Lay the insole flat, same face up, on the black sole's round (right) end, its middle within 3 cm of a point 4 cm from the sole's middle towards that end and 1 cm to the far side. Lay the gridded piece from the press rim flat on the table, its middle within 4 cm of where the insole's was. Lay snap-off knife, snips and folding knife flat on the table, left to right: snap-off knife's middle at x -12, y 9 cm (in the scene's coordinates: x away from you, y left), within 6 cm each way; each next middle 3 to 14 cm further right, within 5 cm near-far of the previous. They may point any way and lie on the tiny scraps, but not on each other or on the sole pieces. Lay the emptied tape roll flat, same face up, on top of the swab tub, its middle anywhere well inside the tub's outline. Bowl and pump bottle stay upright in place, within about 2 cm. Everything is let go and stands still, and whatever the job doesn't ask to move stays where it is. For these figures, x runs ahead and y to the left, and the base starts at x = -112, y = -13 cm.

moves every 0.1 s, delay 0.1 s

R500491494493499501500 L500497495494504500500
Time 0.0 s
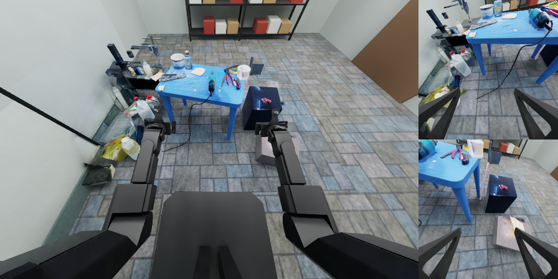C561 R580632348512554583599485495099e582608230 L440628350492551586599515501099e433608232

R499484487486498502500 L499493490487507500500
R501469490489498503500 L492484491488508502500
R505465492490499502500 L491481492489508502500
R505466492489499501500 L493481494488508501500
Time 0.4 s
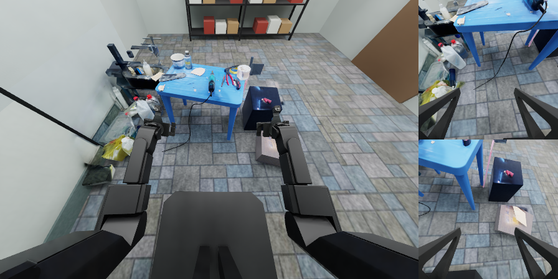C561 R579629341508572569599489500099e584607232 L441629344501567574599512488099e429607232

R502468491488499502500 L494480495489508501500
R503469492488499502500 L492480495489508502500
R503470492489498502500 L493483493488509501500
R504479497496499501500 L492486499495505502500
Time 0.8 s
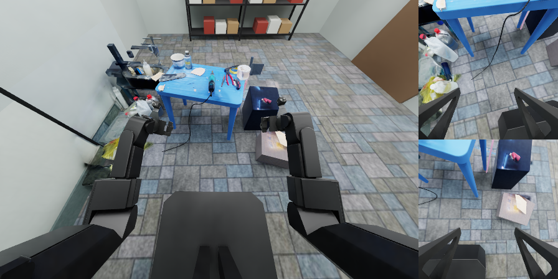C561 R578619336504586550600494504099e588605238 L442625339510581557596507473099e422604236

R504482497496500501500 L492488500496503502500
R502486491490499502500e555470515 L496492494491505501500
R504480497494499501500e586446523 L495488498493505501500
R514486497497495491500 L493490502497503502500e481487510
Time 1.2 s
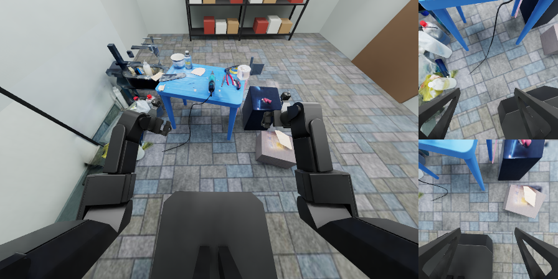C561 R578613333497592540600503503099e597600243 L441622337514587547594503465099e418601239

R501492496496496496500 L496495500497503501500e480487507
R487498494494497502500e525472515 L495496497495504502500
R500493495496496498500 L495494499496502502500
R506488498498498497500 L496494500496502501500
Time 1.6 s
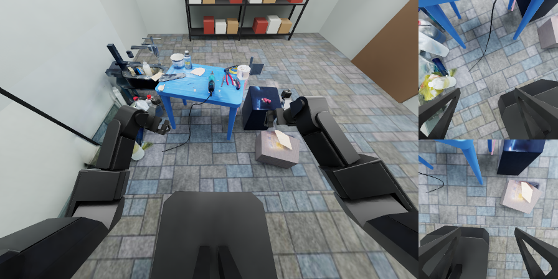C561 R579610332498594533600500506099e616584249 L441620336515590541592502461099e413598242

R498493495496499500500e521470514 L496495499496503500500e477483509
R498494495495497499500e520468515 L494494500496502501500e472479509
R504492498497498498500 L488497499496502505500
R501497499 L496497501
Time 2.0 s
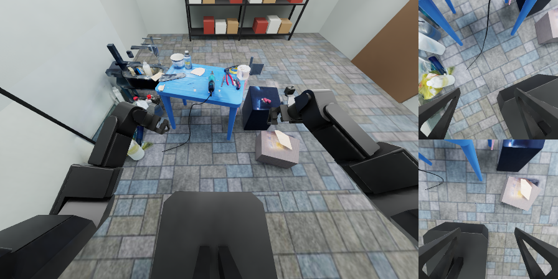C561 R580606330498596528600501506099e623574254 L441619334517592535591499458099e407594244

R497501498e503495502 Le494495503
R497502497e503495501 L498499501e494495502
L495498502
L495497503
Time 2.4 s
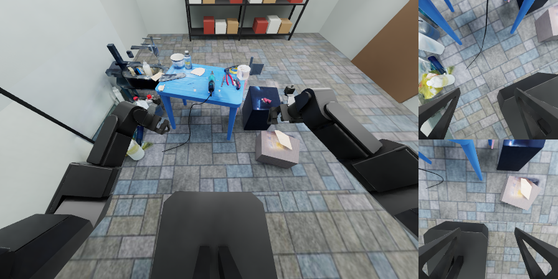C561 R579606330497596527600501506099e624572255 L441619334517593534590499457099e406592245

L495498502
L496500500
L498501500
hold
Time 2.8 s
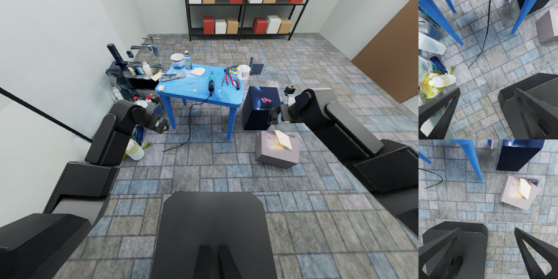C561 R579606330498596527600500507099e625572255 L440618335516593534590500457099e405592246

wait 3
B504502501
B509504501
B513506500
B517508500
B518509500
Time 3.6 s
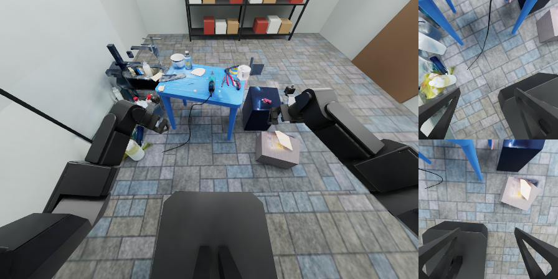C560 R574605335498596527600500507099e620571259 L435617340516593534590500457099e400590251

B519509500
B519509500
B519509500
B519509500
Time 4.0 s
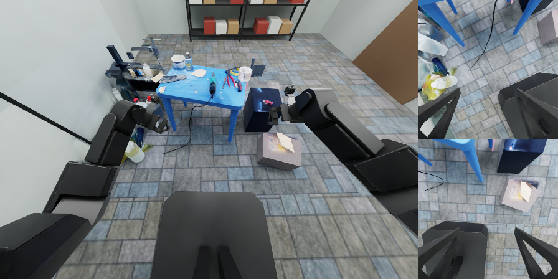C560 R575605334498596527600500507099e620571259 L435618339516593534590500457099e400591250

B519509500
B519509500
B518509500
B518509500
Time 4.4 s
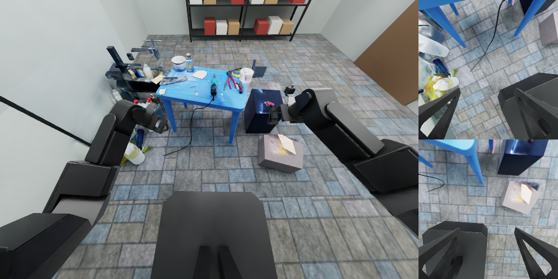C560 R578602334498596527600500507099e624568259 L439615339516593534590500457099e404588250

B518509500
B519509499
B519509500
B519510500
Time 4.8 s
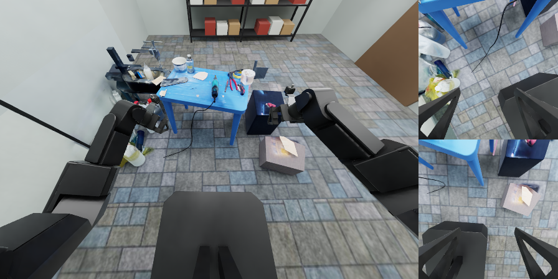C560 R579605332498596527600500507099e624571257 L440617337516593534590500457099e405590248

B519510500
B519510500
B519509500
B519509500
